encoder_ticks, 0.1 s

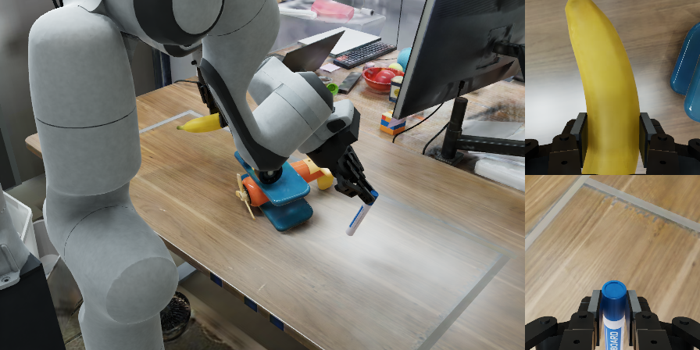R joints -11 2 11 -141 -75 147 79, 537 -308 174, 40 -52 -76, -85 -53 -9, 16. L joints -20 14 12 -123 -3 142 -43, 586 168 159, 10 1 -99, -15 -99 -2, 33. Camera -277 -785 800, 62 57 -54, 68 -73 0
1926,2068,2173,447,1200,3721,2947,16,1815,2202,2187,651,2019,3662,1557,33

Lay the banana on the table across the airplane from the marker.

1950,2131,2184,492,1086,3670,3044,0,1846,2266,2175,663,1969,3723,1619,0
